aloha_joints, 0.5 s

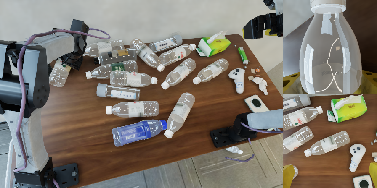R joints -12 77 97 -83 -6 -10, 274 -406 302, 47 1 -88, 0 -100 -1, 94. L joints -21 124 91 -40 -31 8, 464 277 38, 40 40 -82, -30 -79 -53, 61. Camera -59 136 671, 42 -21 -88, -24 -96 12
[-0.369, 2.166, 1.580, -0.706, -0.543, 0.134, 0.64, -0.204, 1.338, 1.702, -1.453, -0.107, -0.181, 1.00]

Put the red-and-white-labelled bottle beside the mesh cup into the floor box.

[-0.412, 2.093, 1.635, -0.864, -0.573, 0.078, 0.22, -0.204, 1.338, 1.702, -1.453, -0.107, -0.181, 1.00]
